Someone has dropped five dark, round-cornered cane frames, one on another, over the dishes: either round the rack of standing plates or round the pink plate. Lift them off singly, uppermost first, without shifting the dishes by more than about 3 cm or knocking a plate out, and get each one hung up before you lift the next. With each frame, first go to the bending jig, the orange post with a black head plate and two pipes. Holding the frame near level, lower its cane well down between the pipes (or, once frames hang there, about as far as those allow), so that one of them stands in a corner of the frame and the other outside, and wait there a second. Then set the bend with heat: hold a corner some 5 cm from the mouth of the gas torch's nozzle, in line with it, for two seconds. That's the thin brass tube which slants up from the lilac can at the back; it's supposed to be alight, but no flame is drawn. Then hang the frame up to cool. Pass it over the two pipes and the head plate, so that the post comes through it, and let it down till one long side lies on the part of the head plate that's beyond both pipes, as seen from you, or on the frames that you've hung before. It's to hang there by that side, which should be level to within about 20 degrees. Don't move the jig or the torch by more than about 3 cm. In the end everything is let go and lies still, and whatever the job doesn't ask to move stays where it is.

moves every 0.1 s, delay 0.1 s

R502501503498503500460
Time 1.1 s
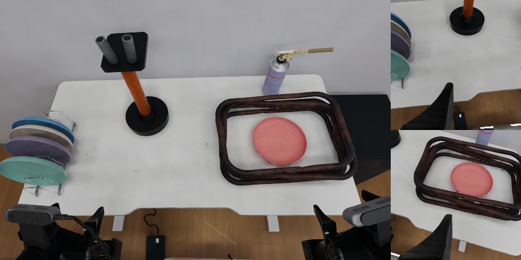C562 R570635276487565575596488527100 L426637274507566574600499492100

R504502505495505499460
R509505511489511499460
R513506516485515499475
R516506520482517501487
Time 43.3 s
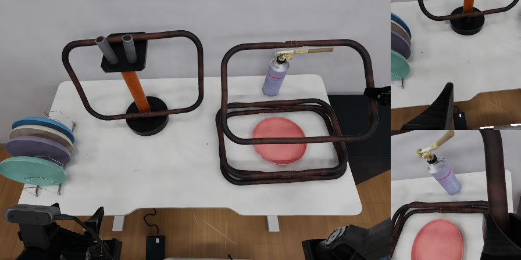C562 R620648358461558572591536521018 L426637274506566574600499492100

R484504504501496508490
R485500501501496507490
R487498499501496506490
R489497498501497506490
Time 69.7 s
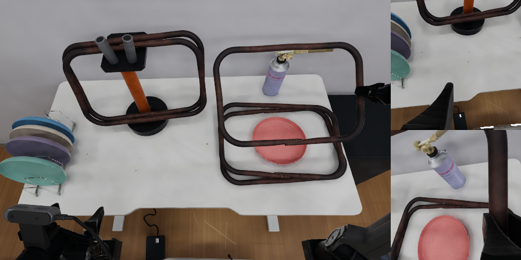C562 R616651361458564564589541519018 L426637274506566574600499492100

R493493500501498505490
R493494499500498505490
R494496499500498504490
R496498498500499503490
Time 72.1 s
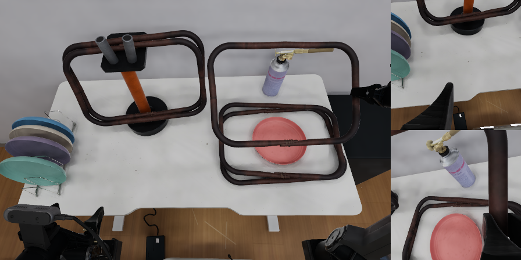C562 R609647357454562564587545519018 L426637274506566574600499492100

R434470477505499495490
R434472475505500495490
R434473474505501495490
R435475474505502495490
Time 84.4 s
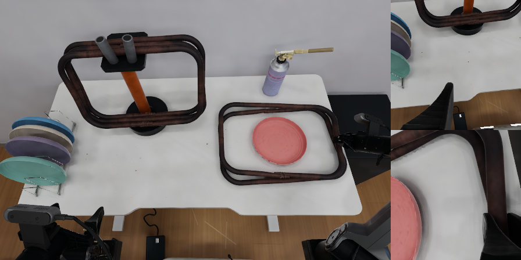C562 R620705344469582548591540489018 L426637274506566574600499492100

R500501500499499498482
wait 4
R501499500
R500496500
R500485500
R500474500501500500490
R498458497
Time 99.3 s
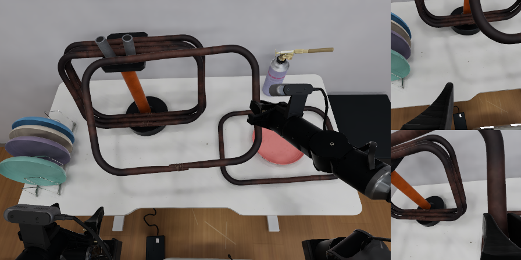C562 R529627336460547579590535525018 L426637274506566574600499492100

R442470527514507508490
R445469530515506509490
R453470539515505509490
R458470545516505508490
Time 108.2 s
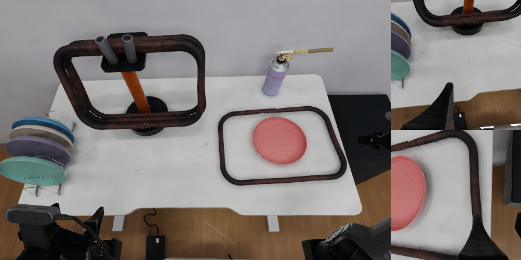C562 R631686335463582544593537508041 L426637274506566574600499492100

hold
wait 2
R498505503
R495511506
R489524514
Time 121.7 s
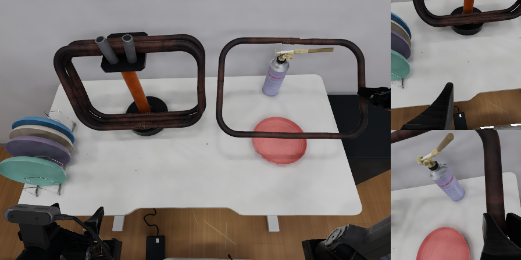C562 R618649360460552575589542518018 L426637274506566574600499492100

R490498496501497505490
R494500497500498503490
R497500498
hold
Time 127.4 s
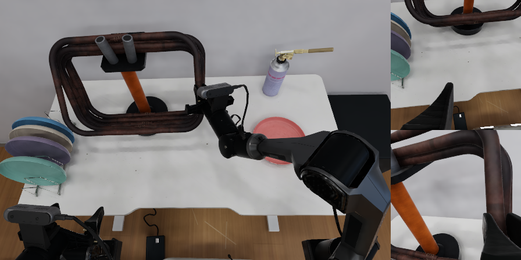C562 R494642362461515591591523536018 L426637274506566574600499492100

R502501502
R502501502
R502501502
R502500501
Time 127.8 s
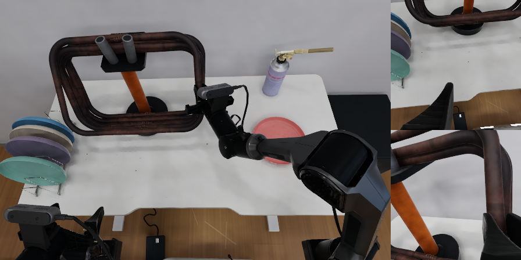C562 R494642362460514591590523536018 L426637274506566574600499492100

hold
hold
hold
hold
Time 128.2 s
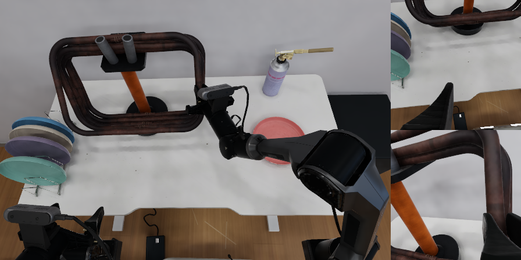C562 R494642362460514591590523536018 L426637274506566574600499492100

hold
R501499501501501500525
R501499501501501500525
R500498500501500500520
R497496499
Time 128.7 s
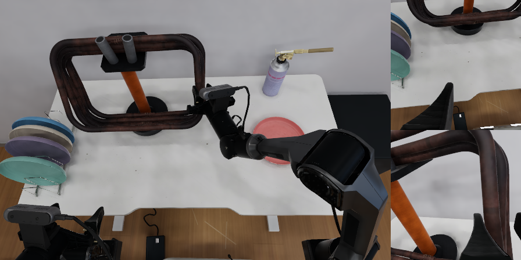C562 R496643363461514591591523535040 L426637274506566574600499492100

R496496498
R496496498
R497496498
R497497499
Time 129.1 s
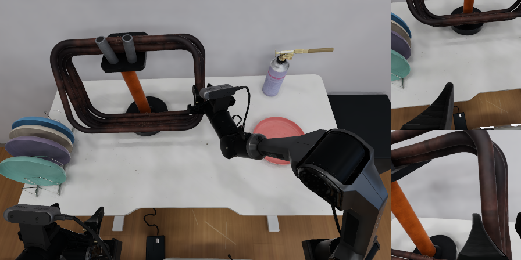C562 R496643363462514591591524535041 L426637274506566574600499492100

R498497499
R500497495500499499500
R502496490
R507492478499498498500
R511487468499496498500
R516478458500495499500
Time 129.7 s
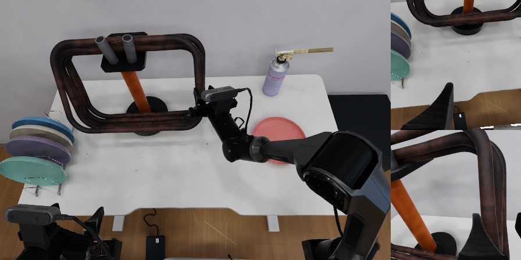C562 R497642359460515591591523536041 L426637274506566574600499492100

R519473453500495500500
R519470453502495502500
R518470455502495503500
R515477466502496502500
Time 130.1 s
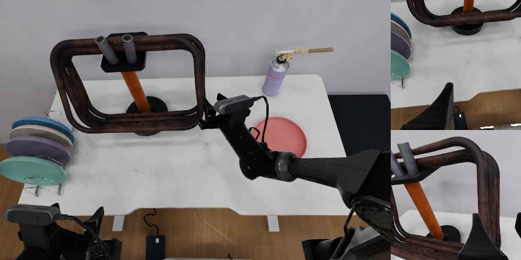C562 R503633344455514588588523541041 L426637274506566574600499492100

R511483475502497502500
R506492486
R503497493
R501499497
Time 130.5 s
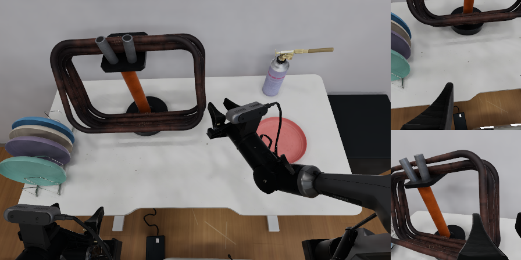C562 R507627337452511587586525544041 L426637274506566574600499492100

hold
hold
hold
hold
hold
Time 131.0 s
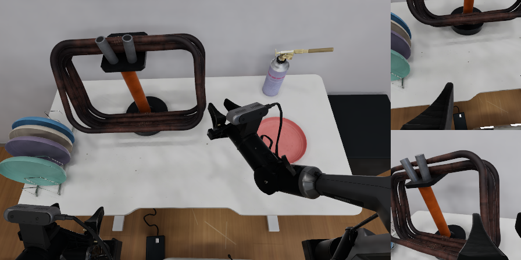C562 R507627336452511587586525544041 L426637274506566574600499492100

hold
hold
hold
hold
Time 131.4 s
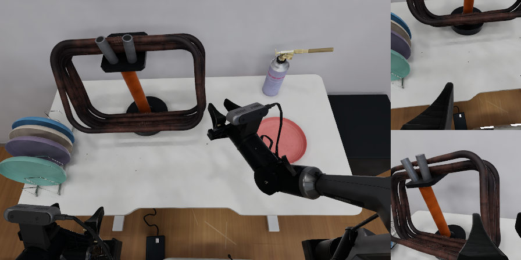C562 R507627336452511587586524545041 L426637274506566574600499492100

hold
hold
hold
hold
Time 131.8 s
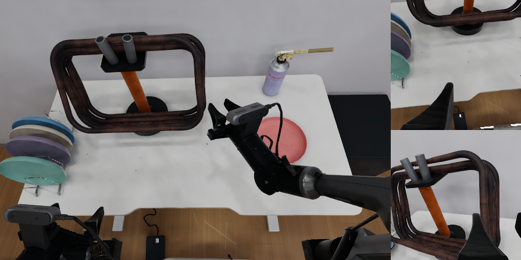C562 R507627336452511587586524544041 L426637274506566574600499492100

hold
hold
hold
hold
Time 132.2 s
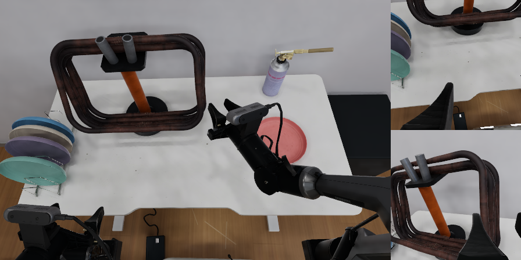C562 R507627336452511587586524544041 L426637274506566574600499492100

done
